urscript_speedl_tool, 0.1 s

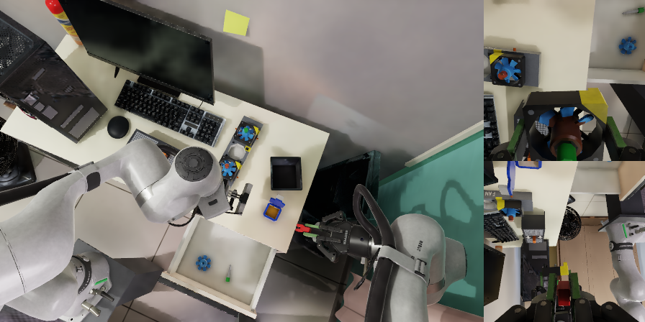R 191 873 62, -80 56 22, -28 -2 -96, 12. L -85 894 170, 0 100 3, -32 3 -95, 73. Camera 1147, 1 96 29, 100 -1 0

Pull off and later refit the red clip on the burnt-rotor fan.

speedl(in_tool([0.099, 0.037, -0.179, 0.00, 1.12, 0.02]), a=5) # right
rq_move(254) # right
speedl(in_tool([0.083, -0.002, 0.264, -0.02, 0.00, 0.14]), a=5) # left
rq_move(157) # left
